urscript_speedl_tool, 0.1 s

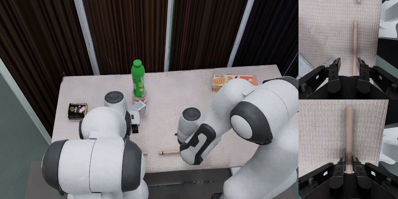R 166 1201 557, 1 100 1, 9 1 -100, 14. L -123 1111 567, 1 100 -1, 8 -1 -100, 40. Camera 1229, 0 81 58, 100 0 0

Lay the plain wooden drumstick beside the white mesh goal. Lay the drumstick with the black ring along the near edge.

speedl(in_tool([0.000, 0.000, 0.000, 0.00, 0.00, 0.00]), a=5) # right
rq_move(254) # right
speedl(in_tool([0.000, 0.000, 0.000, 0.00, 0.00, 0.00]), a=5) # left
rq_move(135) # left
